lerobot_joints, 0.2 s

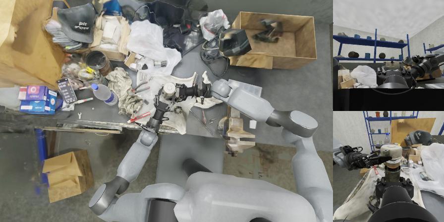R joints -5 76 -62 63 47 -2 -34, 452 261 84, -6 87 -49, 100 7 0, 63. L joints 83 -48 -12 -94 -27 -45 -7, 450 252 198, 92 -27 27, -28 -96 -1, 67. Camera 185 239 1065, 17 2 -99, 12 -99 0
{"right_j1.pos": -4.8, "right_j2.pos": 76.0, "right_j3.pos": -62.2, "right_j4.pos": 63.1, "right_j5.pos": 46.8, "right_j6.pos": -2.0, "right_j7.pos": -34.4, "right_grip.pos": 70, "left_j1.pos": 83.2, "left_j2.pos": -47.8, "left_j3.pos": -11.6, "left_j4.pos": -94.2, "left_j5.pos": -26.9, "left_j6.pos": -44.9, "left_j7.pos": -7.3, "left_grip.pos": 75}

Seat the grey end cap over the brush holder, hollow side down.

{"right_j1.pos": -4.8, "right_j2.pos": 76.0, "right_j3.pos": -62.2, "right_j4.pos": 63.1, "right_j5.pos": 46.8, "right_j6.pos": -2.0, "right_j7.pos": -34.4, "right_grip.pos": 63, "left_j1.pos": 82.3, "left_j2.pos": -48.8, "left_j3.pos": -11.6, "left_j4.pos": -92.7, "left_j5.pos": -26.7, "left_j6.pos": -45.2, "left_j7.pos": -6.9, "left_grip.pos": 30}
